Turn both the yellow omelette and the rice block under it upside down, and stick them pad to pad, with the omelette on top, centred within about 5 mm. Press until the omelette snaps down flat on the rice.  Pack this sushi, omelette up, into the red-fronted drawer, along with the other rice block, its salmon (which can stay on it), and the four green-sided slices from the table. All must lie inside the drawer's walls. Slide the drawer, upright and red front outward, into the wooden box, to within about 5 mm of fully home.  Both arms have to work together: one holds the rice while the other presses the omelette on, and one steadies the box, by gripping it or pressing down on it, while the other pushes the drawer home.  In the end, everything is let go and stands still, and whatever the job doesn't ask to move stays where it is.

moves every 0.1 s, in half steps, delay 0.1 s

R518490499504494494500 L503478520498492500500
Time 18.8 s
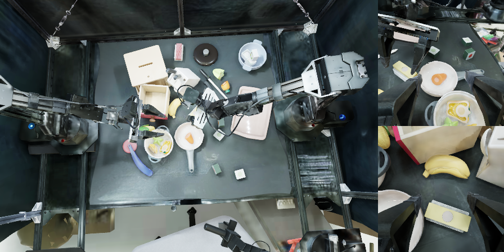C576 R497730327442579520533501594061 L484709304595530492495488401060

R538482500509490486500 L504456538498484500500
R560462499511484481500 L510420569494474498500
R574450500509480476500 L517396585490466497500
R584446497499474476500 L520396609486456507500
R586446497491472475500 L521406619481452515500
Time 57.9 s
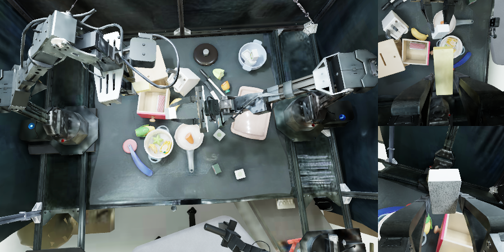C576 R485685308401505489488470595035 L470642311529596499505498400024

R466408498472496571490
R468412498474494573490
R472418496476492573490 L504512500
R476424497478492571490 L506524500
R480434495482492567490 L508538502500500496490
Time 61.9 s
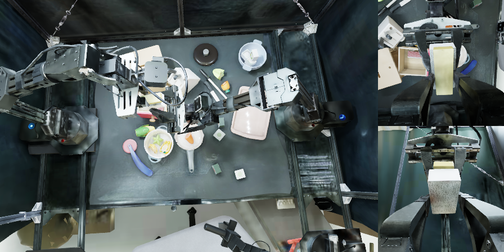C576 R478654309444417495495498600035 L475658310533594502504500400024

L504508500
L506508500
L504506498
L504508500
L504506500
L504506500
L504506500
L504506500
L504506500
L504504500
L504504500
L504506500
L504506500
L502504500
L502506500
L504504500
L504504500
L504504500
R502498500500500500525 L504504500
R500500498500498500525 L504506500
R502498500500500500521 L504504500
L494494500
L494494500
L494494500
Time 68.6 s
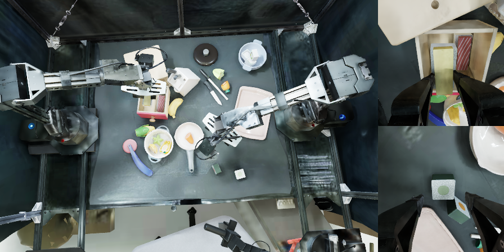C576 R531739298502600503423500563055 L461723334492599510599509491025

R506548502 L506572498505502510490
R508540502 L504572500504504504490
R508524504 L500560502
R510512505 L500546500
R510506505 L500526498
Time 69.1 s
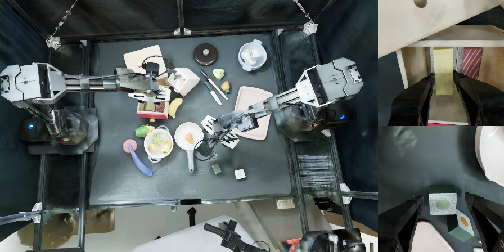C576 R530746298502600502423500563055 L461737335486598513598515492025

R512506505 L500510498
R512506505
R512506505 L498502496
R508504502 L498502496
R502502502 L498502496
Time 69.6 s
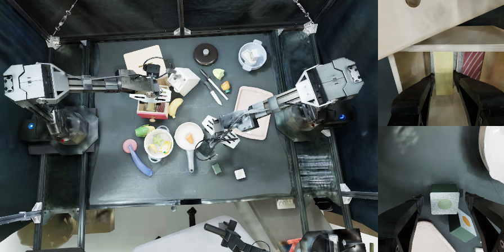C576 R531747298503600503423501563055 L461740335486598513598515491025

hold
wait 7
R500500500500500500460 L500498500500500500514
R500500500500500502460 L500500500500500500508
R500500500500500500460 L502498500500500500506
R500500500500500500464
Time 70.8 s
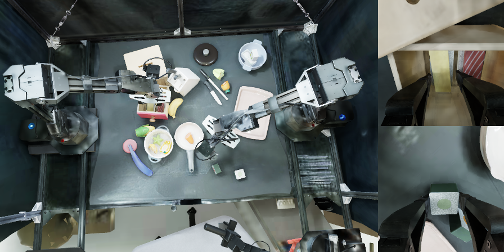C576 R531747298503600503423501564036 L461740335486598513598515491033

R500500500500500500464
R500500500500500500464
R500470496 L504470498
R498440492 L506442494
R480408491495502522490 L516400493
R463392490489504545490 L521372491
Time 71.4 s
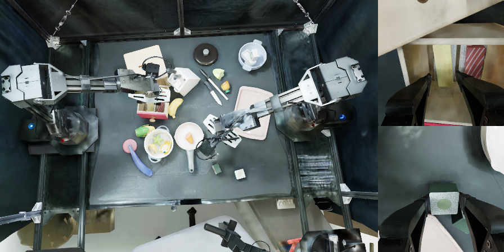C576 R532742298504600503424501564036 L461735334484598513598518491033

R454402495484504561490 L529378486501508476500
R456422503484506569490 L535396480503514454500
R453432511484506571490 L541424476506520438500
R451434517484508573490 L540452474506522434500
R449430519486508573490 L538468472508524434500
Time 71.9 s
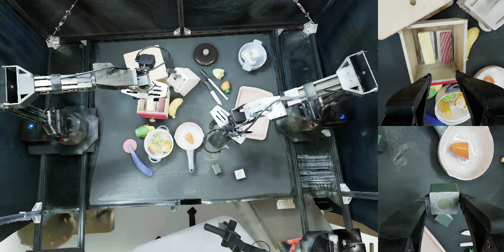C576 R522723298459591493432475569036 L468714331511598515598492484033

R449430519488508573490 L538472472508524432500
R447426517490508574490 L540472472508522434505
R447422521490510574490 L540472472510520434505
R447418521492510574490 L542470470512520433510
R445416523492510574490 L544468466514520433507
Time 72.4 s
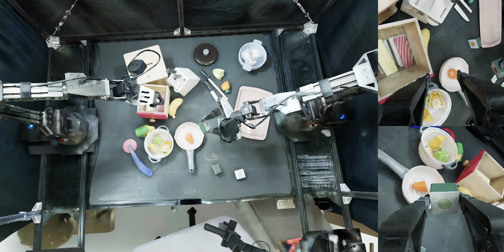C576 R513709301421560489453452574036 L477709325555582516582452469036

R447420523494510570490 L546464465514520433510
R451426523496510566490 L546464463516520433507
R461442520497508552490 L546462465516516435510
R469454516498508540490 L546466467516512437507
R481476511499504522490 L542470470515508443506
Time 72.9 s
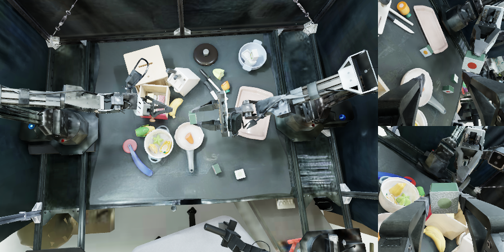C576 R503690305401511492487441579036 L490700317592538510538422450053

R490484507499502510490 L538472470517506447500
R492488504 L529478478514504459500
R492490504 L521484483510502469500
R492490504 L512494495507500482500
R492490504 L504502500504500492500
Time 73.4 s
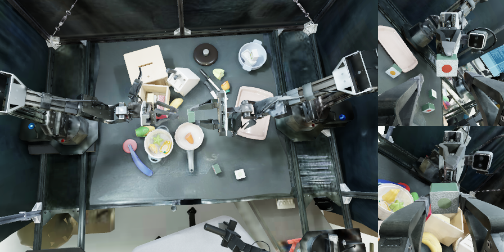C576 R502688306400505493492440580036 L497693311600505508508419443057

R494492504 L502504504
R496494502 L500506504
L500506504
L500504504
L500504504
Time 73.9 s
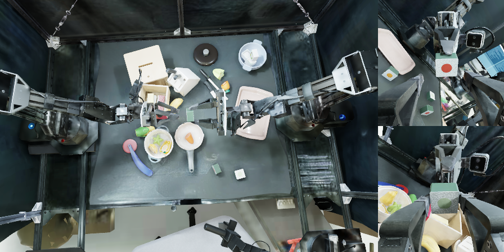C576 R501687306400504494492440580036 L498693310600503507506419442057

L500504502
hold
hold
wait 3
L512498497502498500500
L522498493504498500500
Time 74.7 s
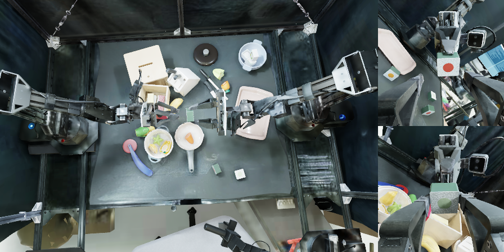C576 R501687306400504494493440580036 L498694311600503508507420441057

L539492490504498498500
L551486487
L547484491
L538484494
L526486497
